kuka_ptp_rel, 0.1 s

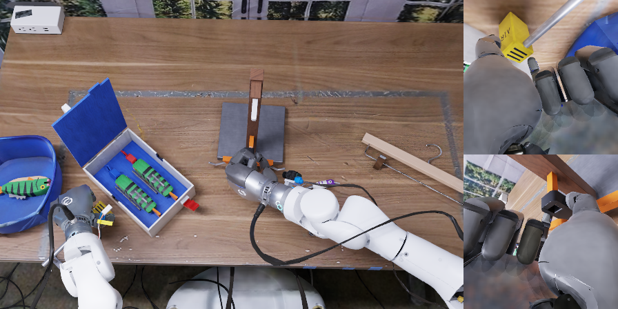R joints -29 -48 -55 -124 -128 31 6, 530 5 110, 96 -8 -28, -9 -100 -2, 25, tips -71 -144 225, -70 -179 228, -35 -148 128, -15 -150 123, 1 -156 118. L joints 84 38 4 -134 64 53 -35, 415 359 54, 7 -7 -100, 67 74 0, 50, tips -62 141 222, -62 202 222, -27 155 120, -5 155 118, 13 161 109. Camera 53 51 1195, 40 -1 -92, -1 -100 0

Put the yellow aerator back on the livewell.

R: PTP_REL {A1 0.29, A2 0.17, A3 -0.01, A4 0.56, A5 -0.04, A6 -0.08, A7 -0.40}
R: GRIP(0.0)
L: PTP_REL {A1 -0.01, A2 -0.08, A3 0.09, A4 0.07, A5 0.01, A6 -0.03, A7 0.14}
L: GRIP(49.6)
